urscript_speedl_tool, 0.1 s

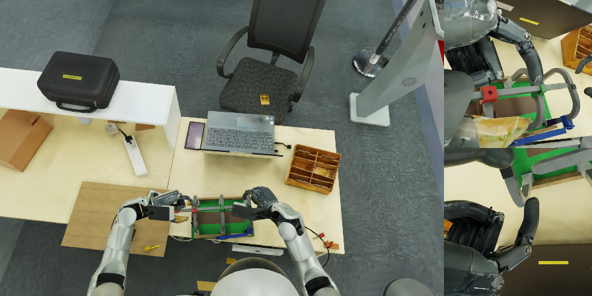R 104 1115 329, -48 88 -1, -25 -13 96, 33, tips 26 107 127, 18 146 136, 2 107 74, -19 110 78, -39 109 74. L -99 1039 275, 75 46 -49, -53 -2 -84, 36, tips 55 -109 117, 59 -152 129, 28 -105 68, 7 -114 72, -12 -119 68. Camera 1320, 1 89 46, 100 -1 0

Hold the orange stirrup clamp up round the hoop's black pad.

speedl(in_tool([-0.123, -0.081, -0.073, 0.00, -0.04, 0.19]), a=5) # right
rq_move(151) # right
set_thumb([0.000, 0.000, 0.000]) # right
set_index([0.000, 0.000, 0.000]) # right
set_middle([0.000, 0.000, 0.000]) # right
set_ring([0.000, 0.000, 0.000]) # right
set_little([0.000, 0.000, 0.000]) # right
speedl(in_tool([0.000, 0.000, 0.000, 0.00, 0.00, 0.00]), a=5) # left
rq_move(149) # left
set_thumb([0.000, 0.000, 0.000]) # left
set_index([0.000, 0.000, 0.000]) # left
set_middle([0.000, 0.000, 0.000]) # left
set_ring([0.000, 0.000, 0.000]) # left
set_little([0.000, 0.000, 0.000]) # left
